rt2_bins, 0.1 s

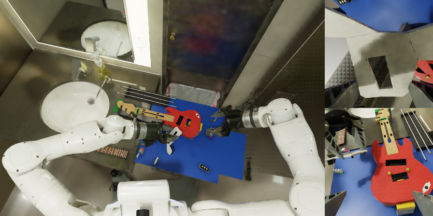R 386 -275 229, 17 73 -66, 91 -38 -19, 70. L 370 -119 159, 9 -89 -45, 82 32 -48, 57. Camera 40 -39 1083, 44 -2 -90, -2 -100 1

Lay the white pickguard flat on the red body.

0 124 133 127 133 130 129 48 130 131 130 123 127 126 207
